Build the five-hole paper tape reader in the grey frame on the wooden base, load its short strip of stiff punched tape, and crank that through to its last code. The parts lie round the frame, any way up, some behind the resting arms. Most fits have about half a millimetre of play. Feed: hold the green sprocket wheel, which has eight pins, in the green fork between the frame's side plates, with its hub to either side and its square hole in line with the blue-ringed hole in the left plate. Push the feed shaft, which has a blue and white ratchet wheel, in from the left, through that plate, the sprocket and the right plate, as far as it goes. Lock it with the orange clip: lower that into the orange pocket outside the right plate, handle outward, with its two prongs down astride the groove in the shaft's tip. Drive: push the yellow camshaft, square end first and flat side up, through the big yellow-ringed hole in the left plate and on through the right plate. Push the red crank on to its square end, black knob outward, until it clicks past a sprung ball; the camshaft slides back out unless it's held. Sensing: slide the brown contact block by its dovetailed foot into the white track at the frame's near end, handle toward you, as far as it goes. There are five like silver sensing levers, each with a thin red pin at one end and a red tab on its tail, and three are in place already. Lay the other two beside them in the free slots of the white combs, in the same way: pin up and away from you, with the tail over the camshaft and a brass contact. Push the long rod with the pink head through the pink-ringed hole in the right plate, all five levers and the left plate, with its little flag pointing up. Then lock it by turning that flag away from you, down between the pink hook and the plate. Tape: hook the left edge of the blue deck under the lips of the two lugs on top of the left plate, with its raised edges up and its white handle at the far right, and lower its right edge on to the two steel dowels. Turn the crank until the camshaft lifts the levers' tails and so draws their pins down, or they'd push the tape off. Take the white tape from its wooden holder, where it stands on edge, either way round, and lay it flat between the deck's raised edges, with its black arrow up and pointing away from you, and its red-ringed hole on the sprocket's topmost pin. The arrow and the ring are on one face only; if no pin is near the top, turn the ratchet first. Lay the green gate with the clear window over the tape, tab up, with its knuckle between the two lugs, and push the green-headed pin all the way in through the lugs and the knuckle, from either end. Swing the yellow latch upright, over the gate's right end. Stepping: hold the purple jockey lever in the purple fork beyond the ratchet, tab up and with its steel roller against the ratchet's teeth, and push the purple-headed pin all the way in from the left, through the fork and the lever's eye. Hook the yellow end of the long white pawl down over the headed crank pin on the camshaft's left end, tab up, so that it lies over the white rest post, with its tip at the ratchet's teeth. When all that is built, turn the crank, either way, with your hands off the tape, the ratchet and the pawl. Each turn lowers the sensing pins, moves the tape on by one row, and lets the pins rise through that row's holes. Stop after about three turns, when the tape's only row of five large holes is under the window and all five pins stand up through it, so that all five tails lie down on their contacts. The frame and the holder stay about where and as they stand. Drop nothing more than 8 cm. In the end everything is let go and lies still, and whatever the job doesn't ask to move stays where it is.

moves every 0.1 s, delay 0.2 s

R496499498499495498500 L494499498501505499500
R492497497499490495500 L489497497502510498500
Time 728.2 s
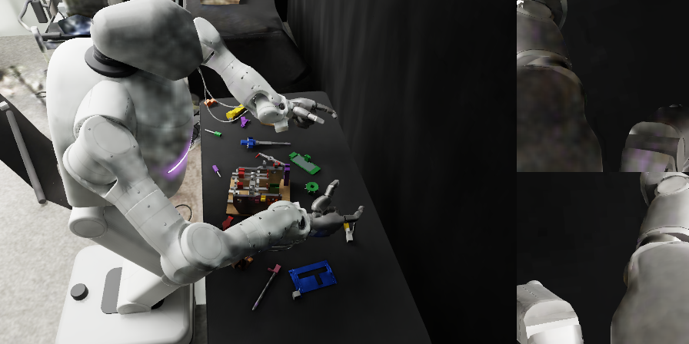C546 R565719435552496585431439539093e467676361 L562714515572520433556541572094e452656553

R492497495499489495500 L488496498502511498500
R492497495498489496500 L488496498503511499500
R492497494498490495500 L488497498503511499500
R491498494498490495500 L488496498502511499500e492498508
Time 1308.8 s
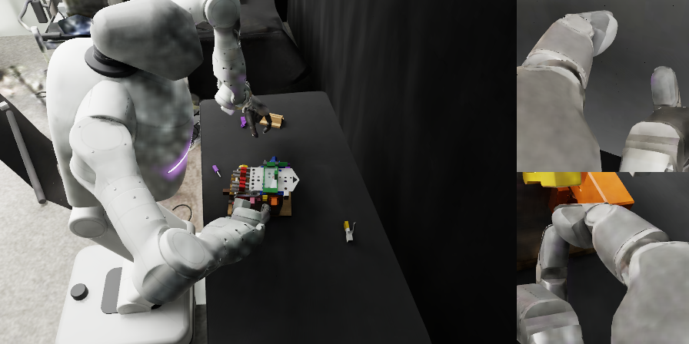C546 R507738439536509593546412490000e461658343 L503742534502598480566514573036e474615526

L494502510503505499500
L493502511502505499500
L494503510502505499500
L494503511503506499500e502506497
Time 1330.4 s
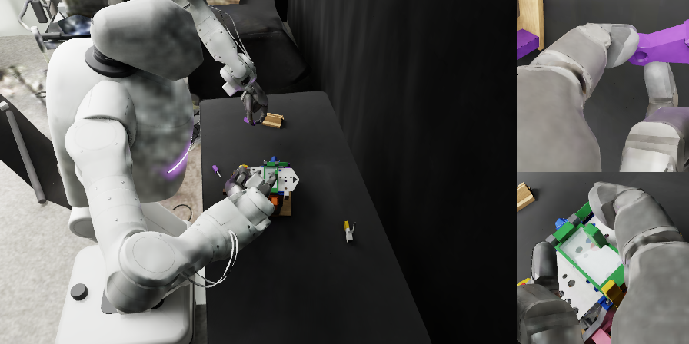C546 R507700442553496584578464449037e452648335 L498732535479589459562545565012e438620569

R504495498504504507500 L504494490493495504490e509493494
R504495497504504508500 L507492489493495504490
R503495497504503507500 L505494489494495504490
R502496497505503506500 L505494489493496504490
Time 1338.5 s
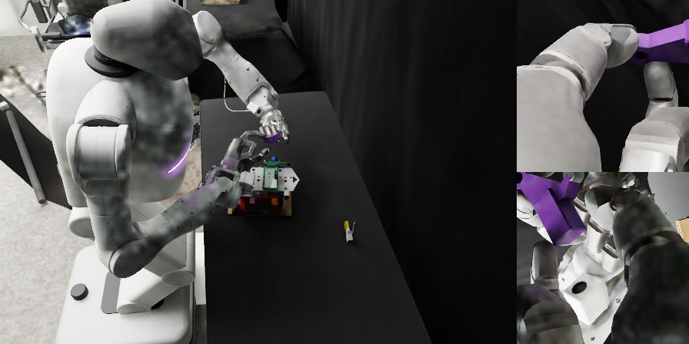C546 R507706479589506545523580445034e416708383 L520701486494448415516584448012e454651554

R501499504
R501499503
R502500502
R502500502
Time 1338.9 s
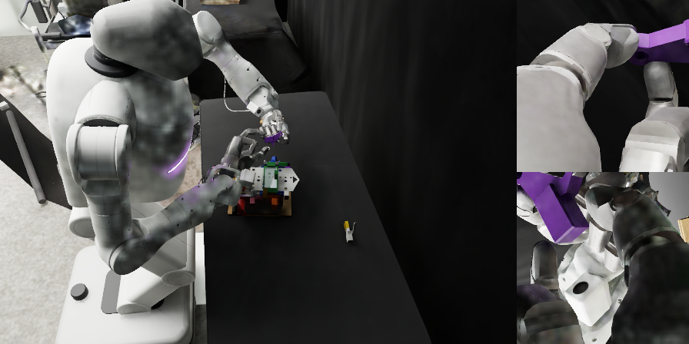C546 R507706480589506545523580445034e416708385 L520701486494448415516584448012e454651554

R502499503
R503500503
R503500502
R502499502
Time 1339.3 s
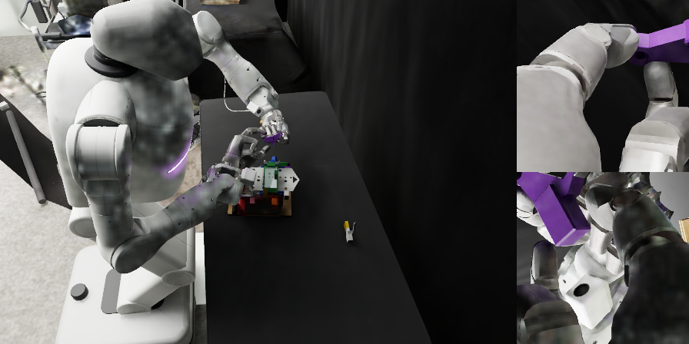C546 R508706481589506545523580445034e417709386 L520701486494448415516584448012e454651554

R502500503
R502500502
hold
hold
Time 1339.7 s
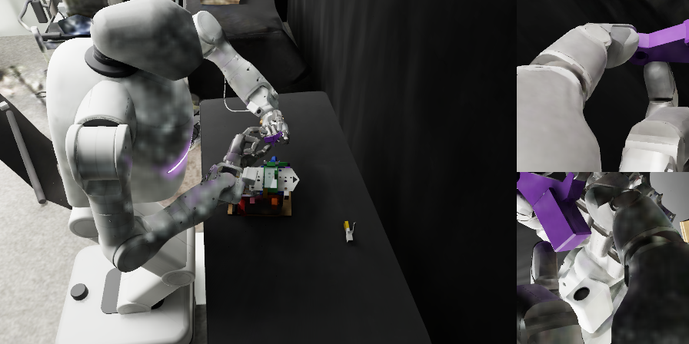C546 R509706482589506545523580445034e418709387 L520701486494448415516584448012e454651554

R500500500499500500468
R500500500499500500468
R501500500500500500487
R501500500500500500487
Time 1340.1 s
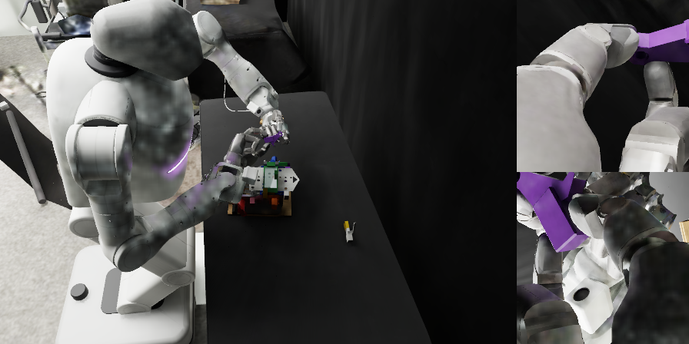C546 R509706482589506545523580444015e418709387 L520701486494448415516584448012e454651554

R500500500500501500487
hold
hold
hold
hold
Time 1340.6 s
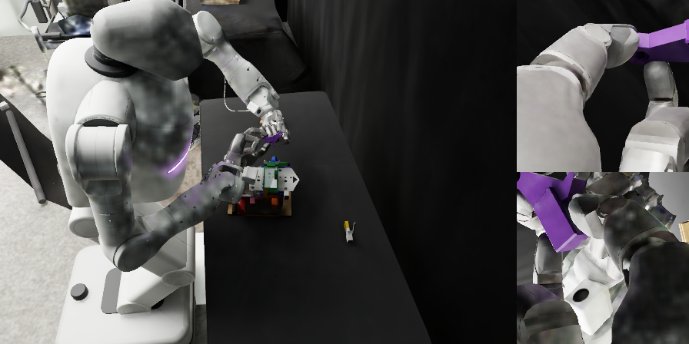C546 R509706482589506544523580444015e418709388 L520701486494448415516584448012e454651554

L499500500500500500521
L499500500500500500521
L500500500500500500515
hold
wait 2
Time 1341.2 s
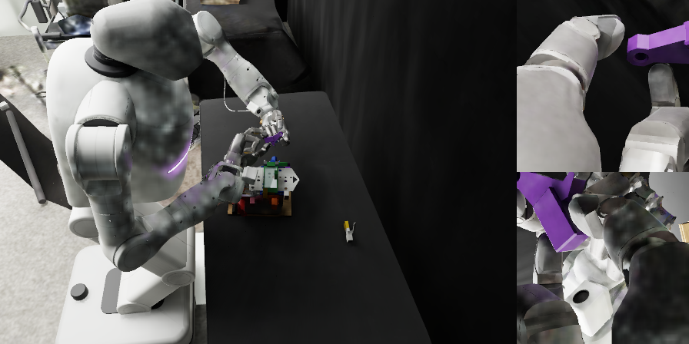C546 R509706482590506544522580444015e418709388 L520701486494448415516584448028e454651554

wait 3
L498502503
L496504506
L495505507
L496505506
L497504505
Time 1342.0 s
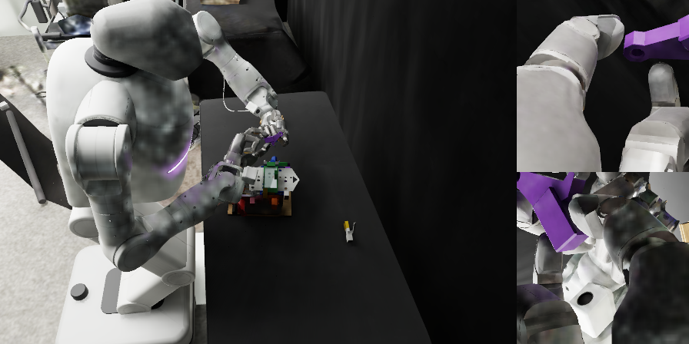C546 R509706482590506544522580444015e418709388 L519702488494448415516584448028e453652554

L497504504e492508503
L497504504e491509504
L496505505
L497503504
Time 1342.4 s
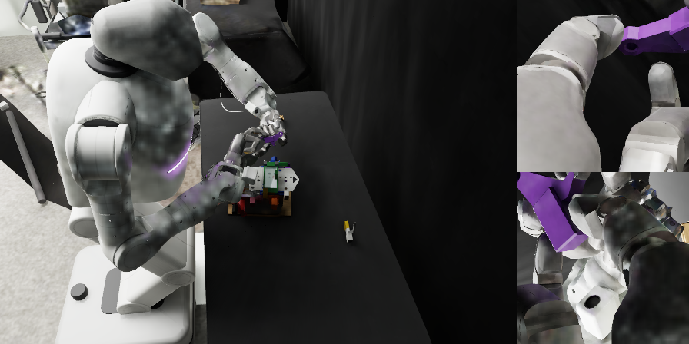C546 R509706482590506544522580444015e418709388 L518704489494448415516584448028e452653555

L498502504
L498502503
L498502502
L498502502e493506502
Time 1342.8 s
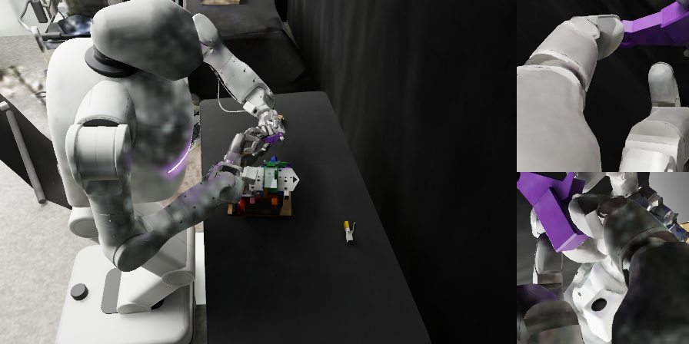C546 R509706482590506544522580444015e418709388 L517705491494448415516584448028e450655556

L498502503e492507502
L497504503
L498502503
L498502503
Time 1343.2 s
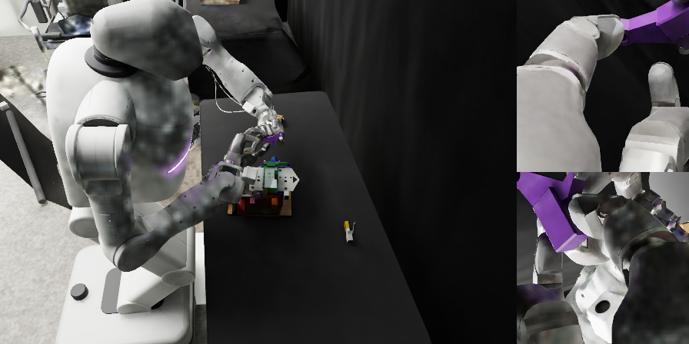C546 R509706482590506544522580444015e418709388 L516706492494448415516584448028e448656556

L498502503
L498502502
L498502503e494506501
L498502503e493507501
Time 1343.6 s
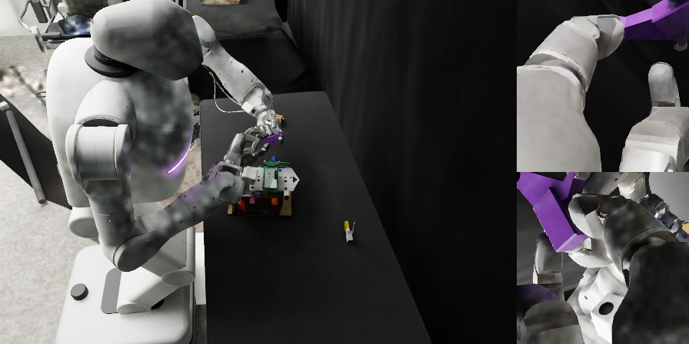C546 R509706482590506544522580444015e418709388 L515707493494448415516584448028e448657556

L499503502
hold
hold
hold
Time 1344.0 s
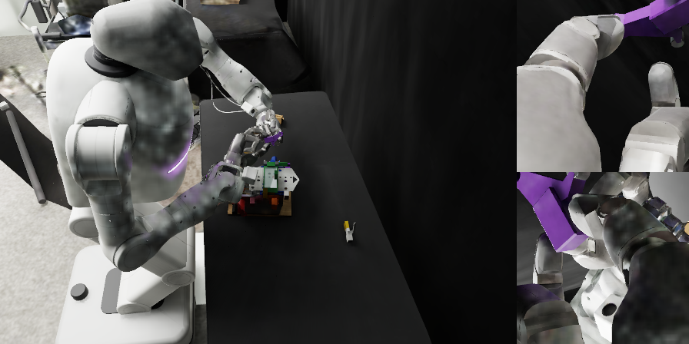C546 R509706482590506544522580444015e418709387 L515707494494448415516584448028e446658557

R501497500498498496490 L495504501504500501507
R502494500496497492490 L490507502509501503507
R503494500495498491490 L489507503511501503500
R502496501496498494490 L492505503508501502500
R502497501496498494490 L493506503508501502500
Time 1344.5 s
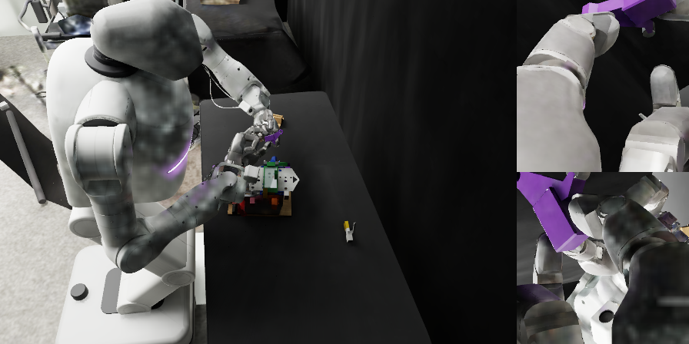C546 R510704482588500547531574441015e421708386 L511710494495458410513590457034e444655560

R502497501495498491490 L490507502510502502500
R502496500496497491490 L489507503510502501500
R502497500496498493490 L492506503508501501500
R502497501496498493490 L492506503508501501500
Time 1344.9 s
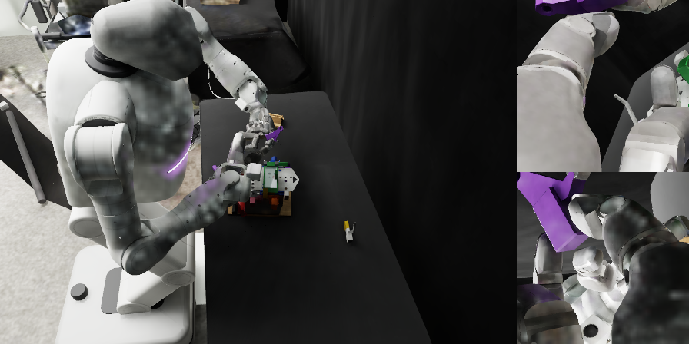C546 R511702483586493550542566438015e424708384 L507713495493470405509595469034e441651563

R502497501496498492490 L490507503510501500500
R502498500496498491490 L489507503511501500500
R502498500496498492490 L491506503509501500500
R502498500496498493490 L491506503508502500500
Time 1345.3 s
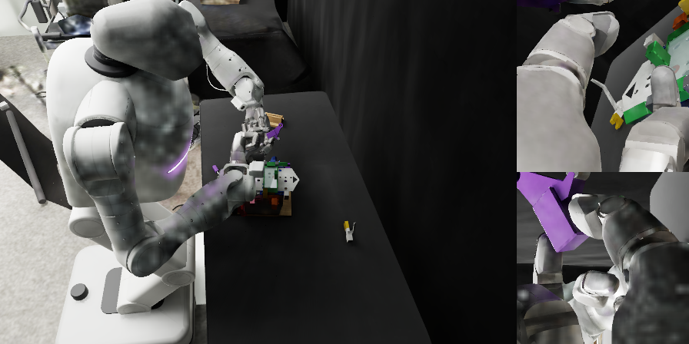C546 R511701483583486553551556435015e428707382 L503716496492484402508598483034e439647566

R502499500496498492490 L490508503509502499500e499488503
R502499500496499491490 L490508503510502498500e499487504
R502499500496499492490e514495491 L492505502509502498500
R503500499496499493490e515494490 L491506503508502498500
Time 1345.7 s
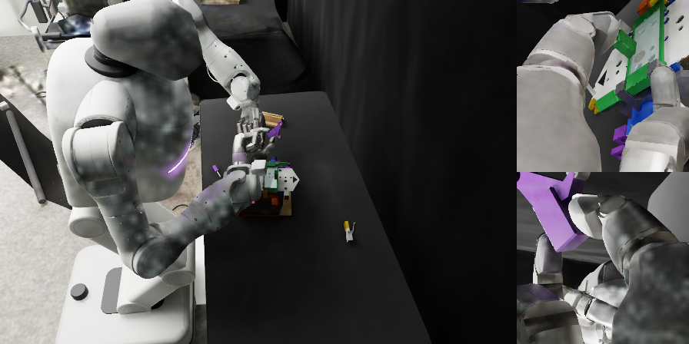C546 R512701483580479556559546433015e433706380 L499719497489498401509600497034e437643568

R504500498496499492490 L490507503509502498500
R503500499495498491490 L490507503510502498500
R503500499495499492490 L491506503508502497500
R504502497495500493490 L491507503508502497500
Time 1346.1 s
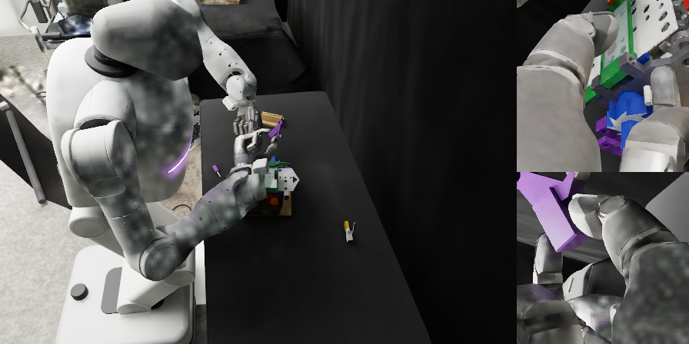C546 R513701483576473560565533432015e438704377 L494722498486512402512599510034e435640570

R505505494495500493490 L490508503509503496500
R505505493494500493490 L489507503508503496500
R505504494494501493490 L491506502507502496500e499492502
R506504493495501493490e511492489 L491507502508503495500e500492501
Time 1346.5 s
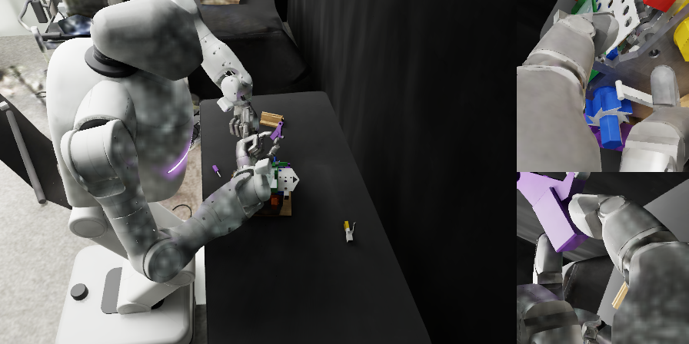C546 R515702481573471562568522430015e440702375 L490725499483523404517596520034e433638571

R506504492495501493490e512490487 L491506502508504495500
R507503491494501492490 L490507503508503495500
R506504492494501493490 L491506503507502495500
R505501495495500493490 L491506503506503495500
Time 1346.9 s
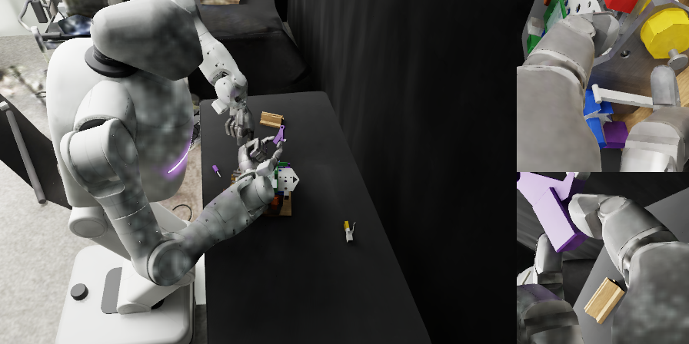C546 R517704477570468564569506428015e444699370 L485729500481538409526591532034e432636572

R505498497496499491490 L490508503507504494500
R505497497496499491490 L489508502507503493500
R504498498496500492490e513490492 L491506502505503494500
R503497500497499492490e514489493 L491506503505503494500
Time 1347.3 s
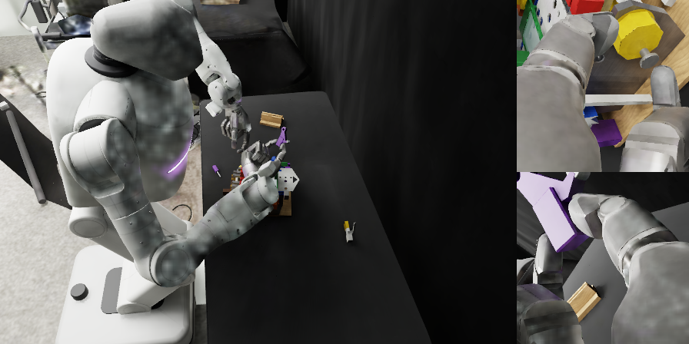C546 R519704476565464567570493429015e448697368 L481732501480549415536584540034e429635572

R504495501497498491490 L490507502506504493500
R503495502497498491490 L489508502506504493500
R502496502497499492490 L491507502505503494500
R500496504497498492490e513490497 L490506502504503493500
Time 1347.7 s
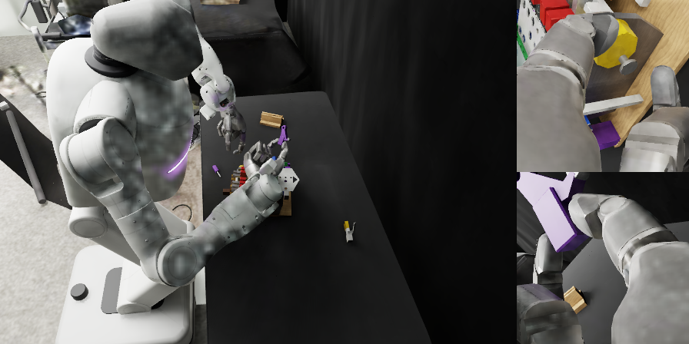C546 R520703476559460570570482430015e452694367 L477735501481557420545578544034e428635573

R498496507497497491490e516488498 L489507502504504492500
R499496507498497490490 L489508503505504492500
R499497505498497492490 L492506502504503493500
R500498504498497493490 L491506502503504493500
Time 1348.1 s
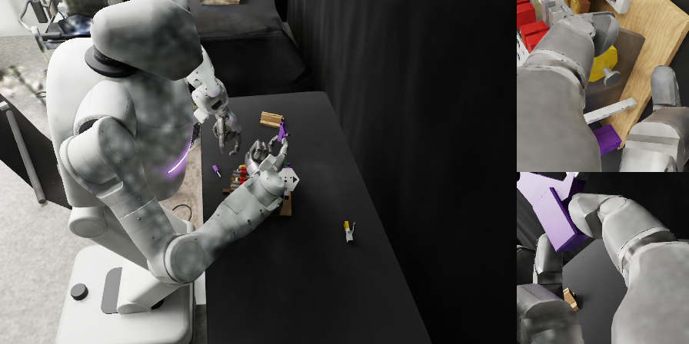C546 R520701479550455574569468435015e457690366 L472738503484565426558567547034e425636574

R501499503497497491490 L489507502503505491500
R502499501497497490490 L489508502503504491500
R501499501498498493490 L491506501503503494500
R505499498497499493490 L491506501502504493500
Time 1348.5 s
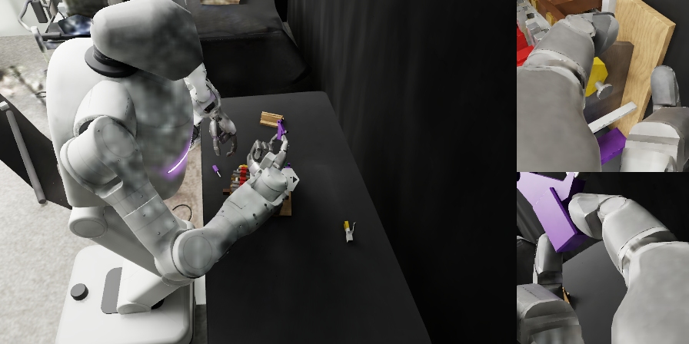C546 R520701480540452578567457440015e462686366 L468741504488571430568557546034e424637574

R507500495496499490490 L490507502502505491500
R509499494496498489490 L488508502503505491500
R506500496497499493490e513483498 L492506501502503493500
R505498499498498493490 L492506501501503493500
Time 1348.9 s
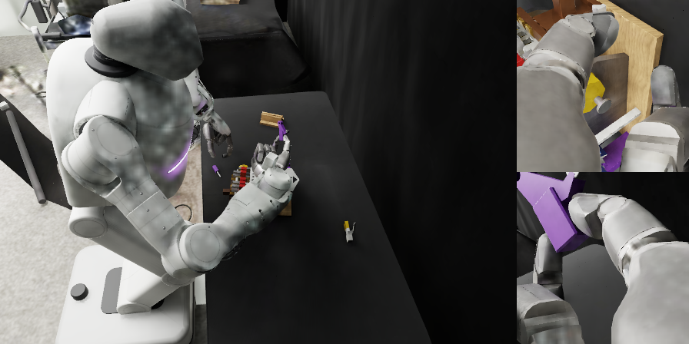C546 R522701479531452582562445444015e467680365 L464744504493575434578546543034e423638574

R504498500498497492490 L490507502501505492500
R503495501498497491490 L490507502501504492500
R502497501498497492490 L492505501501503492500
R502498501499499496490 L494503500500503496500
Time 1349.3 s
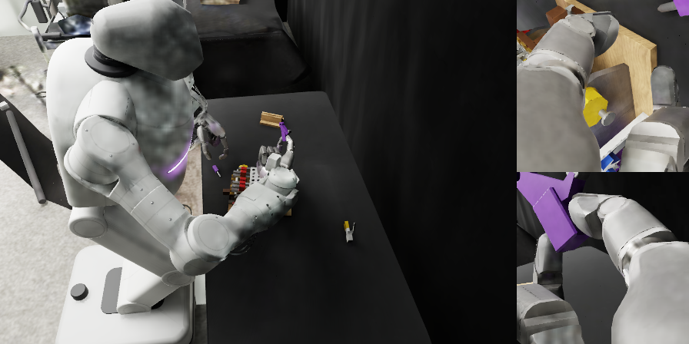C546 R524700478523451584557437448015e472674365 L461747505498576435585535539034e423640573

R499498503500498497490 L495503500500503497500
R496499505500497496490 L494504501500503495500
R496498506500497496490 L494504500500502495500
R496499505500497496490 L494503500500502496500
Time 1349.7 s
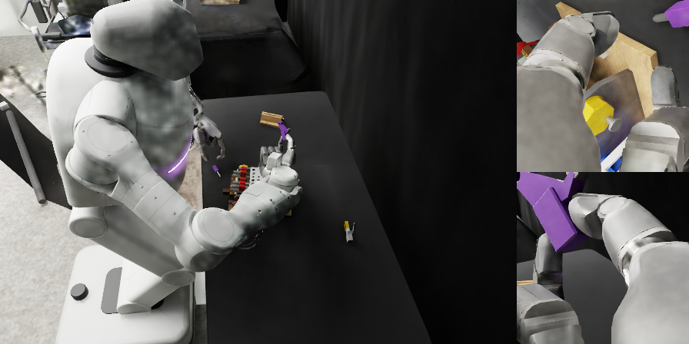C546 R523699480517451586555432450015e475671367 L458749506501576436589529536034e424642573

R497499505500497496490e509489505 L495502500500503496500
R497499504499497497490e509489505 L496502500500502497500
R498498504499497497490 L496502500500502497500
R498499504500498498490 L496502500500502497500e491505501
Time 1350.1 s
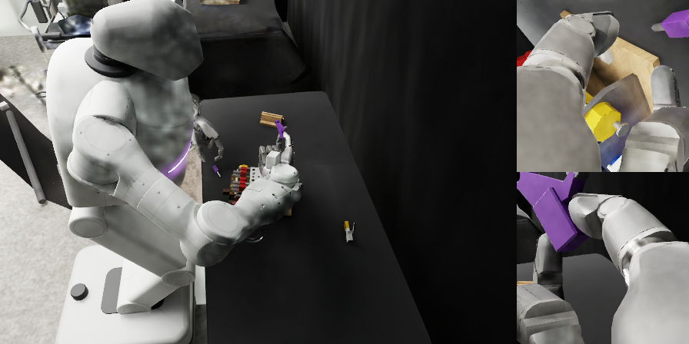C546 R521699482510451587553429454015e477668369 L456750506503576436591524533034e423644573

R498499503500499499490 L497502500500501498500e489505501
R498500502500499498490 L496502502
R498500502500498497490e507490505
R498500503500498496490e508487506
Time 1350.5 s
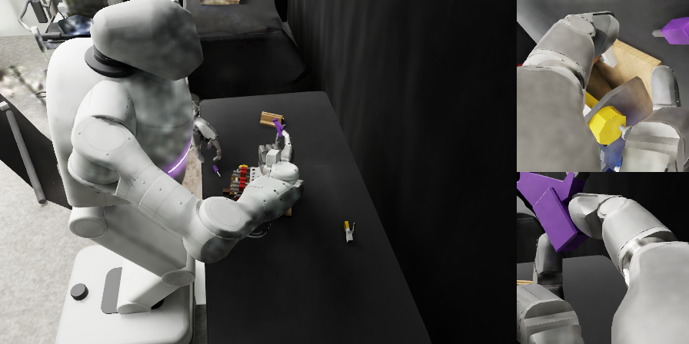C546 R520699483507451587553428455015e479666370 L455751506505576436593521532034e421646573

R499498503499498496490
R498499503499498497490
R498500503500498497490 Le491502501
R498500503500498497490 Le490502501
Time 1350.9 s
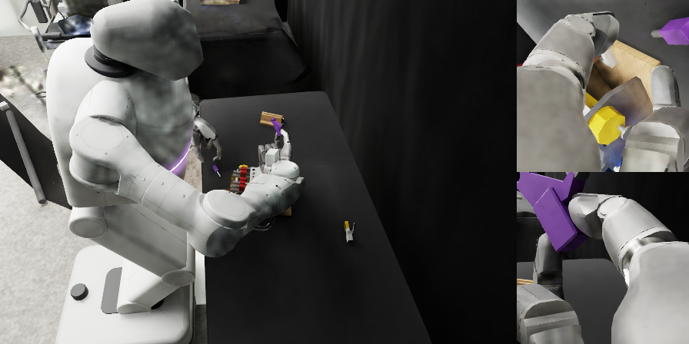C546 R519699484501452588550425458015e481663372 L455751506505576436593521532034e420646573

R498500503499498497490e506489506 L497502501
R498500503499498496490e507486507
R499499502500499496490
hold
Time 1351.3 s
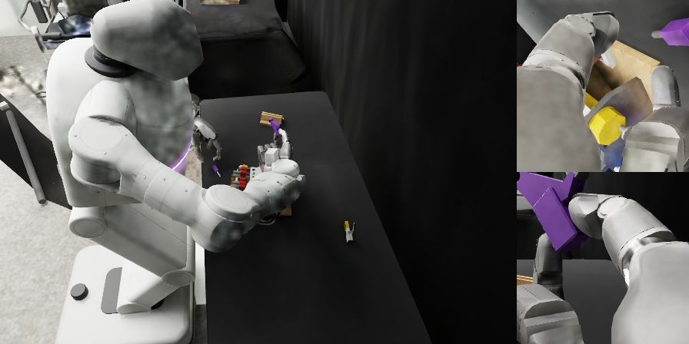C546 R518700485496453588548422460015e483661373 L455751506505576436593521531034e418646573

hold
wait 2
R503501500498498493490
R505502500496497485490
R506502500495497483490
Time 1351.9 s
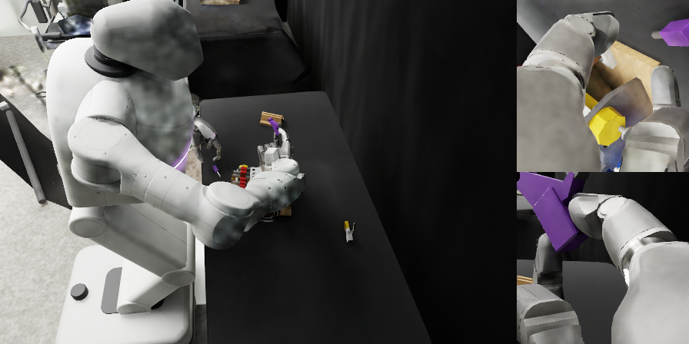C546 R519700485492454588543418462015e484658375 L455751506505576436593521531034e418646573

R505503499495497483490e507482508
R505502500495496483490e507481509
R505502501495495483490
R504503501495496483490 Le492501501
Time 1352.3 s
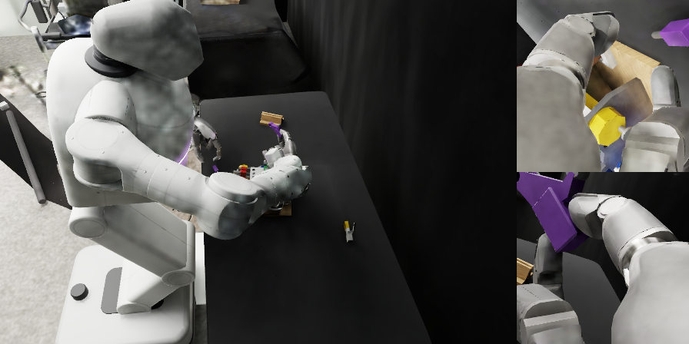C546 R521701485478464591525408469015e486654377 L455751506505576436593521531034e418646573

R503503501495496483490 Le491501501
R503503501495495484490 L497501501
R504503501494495484490e505482510
R504503501494495483490e504481510
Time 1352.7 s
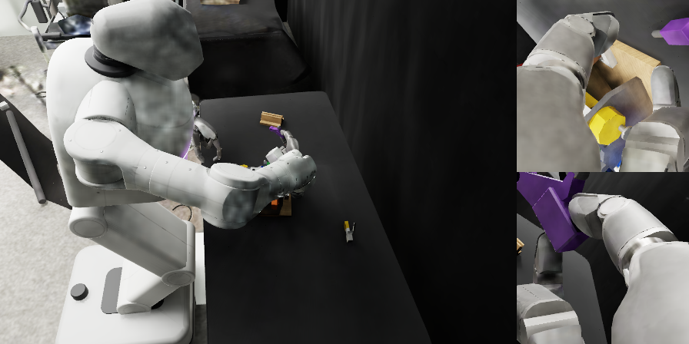C546 R522703485462481591499402479015e488648380 L455751506505576436593521532034e416647573

R504503501494495483490
R504504500494496484490
R504504501494495484490
R503504501494495484490
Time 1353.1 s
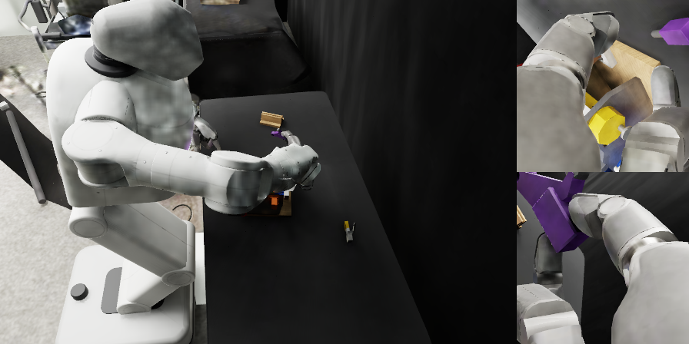C546 R524705485453501588475404487015e489642384 L455751506505576436593521531034e416647573

R503504501494495484490 Le493501500
R504505501493495484490 Le493501500
R503505501493495484490 L496501500
R503505501493495484490
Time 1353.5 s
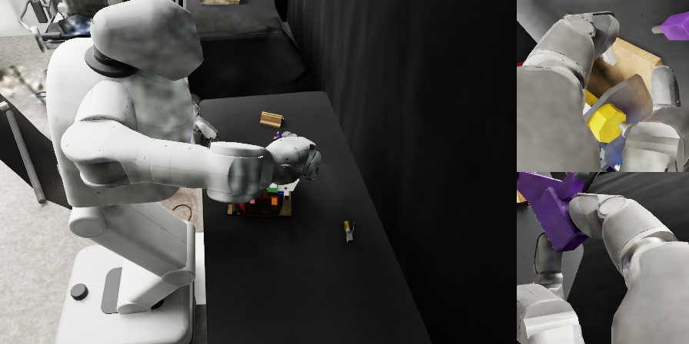C546 R525707486449522583452412494015e490637386 L455751506505576436593521531034e415647574

R504505501492495484490
R503505502492495485490
R503505502493495485490
R503506501492495485490
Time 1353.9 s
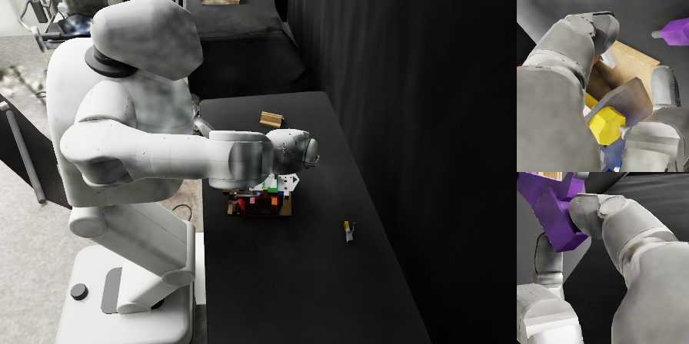C546 R527710486451544575433426499015e490632390 L455751506505576436593521531034e414647574

R503507501491495485490
R503507501491495485490
R503507501491495485490 Le494501500
R503507501492496486490 Le493502500
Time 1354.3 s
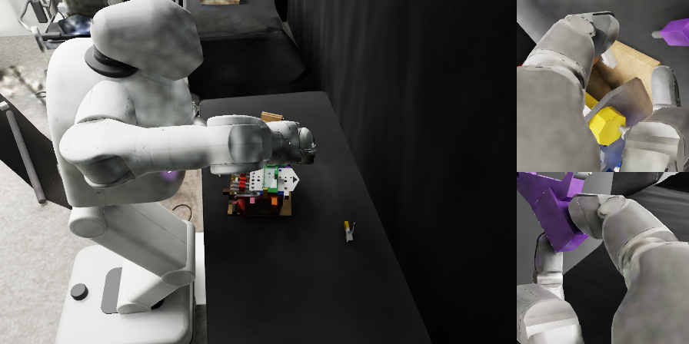C546 R528713487458564564417444502015e490628395 L455751506505576436593521531035e414647574

R502507500494497489490e500499505
R502507500494497491490e500502503
R501504500497499495490
R500503501499500498490
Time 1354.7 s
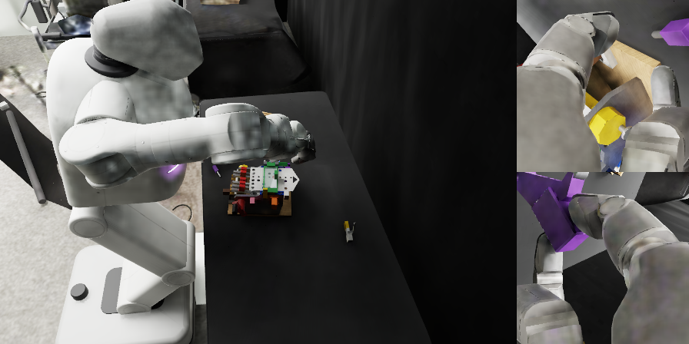C546 R529716487468577554408460502015e489626398 L455751506505576436593521532035e413647574

R501505500498499498490
R501506500498499497490
R501505500
R500504500499500498490e501508496
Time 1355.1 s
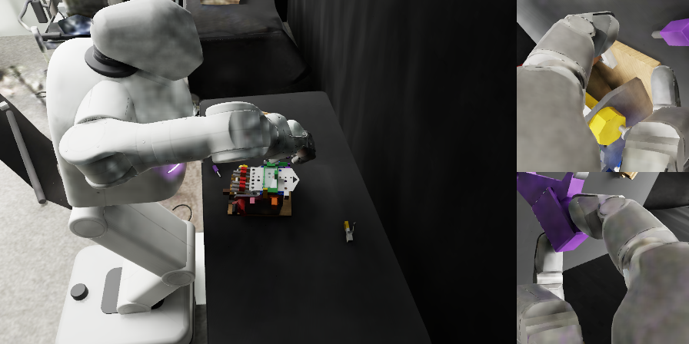C546 R529718487470580552407464502015e490627399 L455751506505576436593521531035e413647574

R501504500e501508495
R501504499499500499490
R500503500498499498490
R500503500 Le494501500
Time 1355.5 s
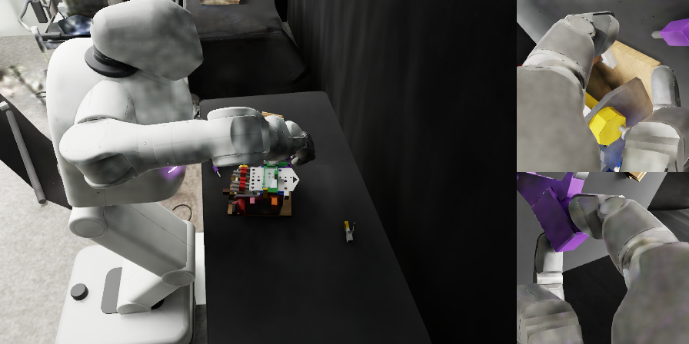C546 R529720487471581551406466502015e490629399 L455751506505576436593521531035e412647574

R501503500499500498490e501506497 Le494502500
R501504500e501507497 L498501500
R501504500499500499490
R501503500
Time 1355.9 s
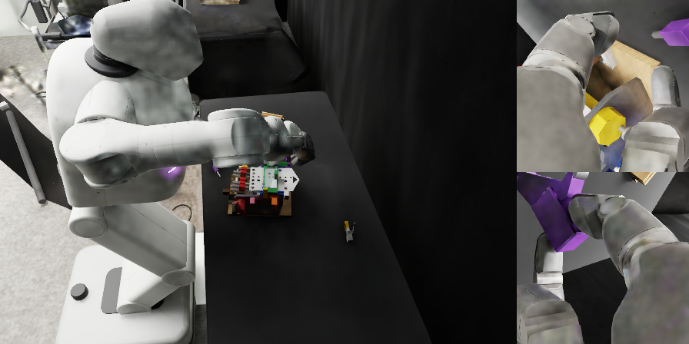C546 R529721487473583549405468502015e490630399 L455751506505576436593521532035e411647574

R500504500499500498490
R501504500
R500502500
hold
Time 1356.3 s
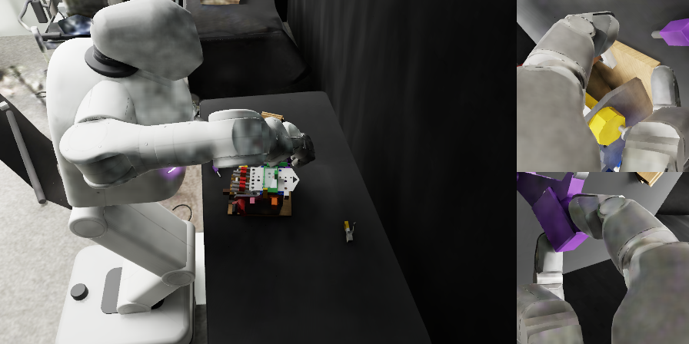C546 R530723487475584548404470502015e490630400 L455751506505576436593521532035e411647574

Re501504496
Re501504496
hold
hold
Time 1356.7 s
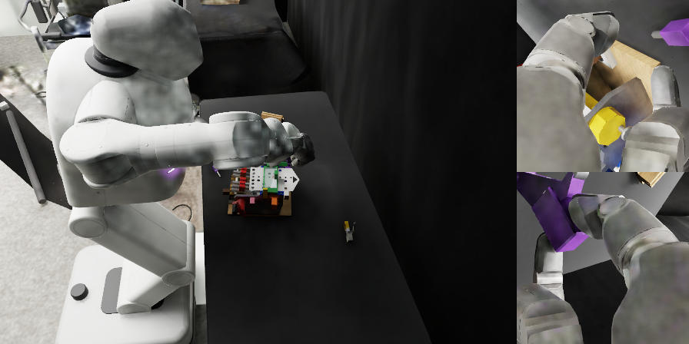C546 R530723487475584548404471502015e490631399 L455751506505576436593521531035e411648574

hold
L503503499504498497500
L506506498507497495500
L506506497506497496500
L506506498506497496500
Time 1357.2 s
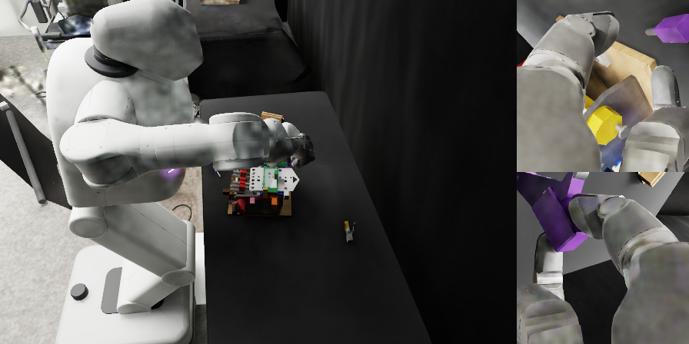C546 R530723487475584548404471502015e490631399 L456752506509580440593515535035e412649573

L505505498505497496500
L504505498503497496500
L503505498502496497500e494510497
L503504498502497498500e491510497
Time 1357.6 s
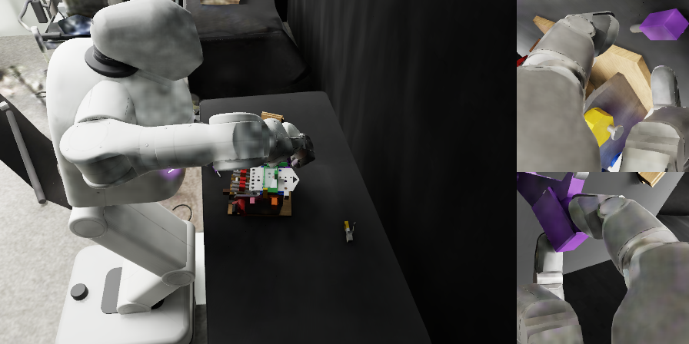C546 R530723487475584548404471502015e490631399 L459754505517583447592507540035e413653572

L500505499502497498500
L502504499502497498500
L502503499502498498500
L501502500
